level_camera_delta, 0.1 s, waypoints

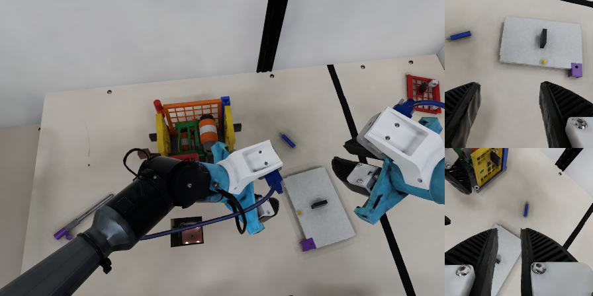R 200 451 192, -38 77 51, 63 -19 75, 22. L 78 565 177, 60 78 20, 37 -4 -93, 55. Camera 686, 0 91 42, 100 0 0

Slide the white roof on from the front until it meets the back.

R510470510511512514498 L550515490503501500502
